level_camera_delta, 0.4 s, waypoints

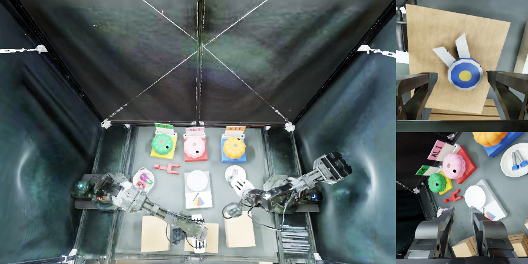R 150 912 223, -44 75 49, 64 65 -41, 23. L 25 1130 22, 1 100 0, -10 0 100, 64. Camera 1244, 1 90 44, 100 -1 0

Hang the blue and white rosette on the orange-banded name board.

R500500500500500500501 L500509504500499501470
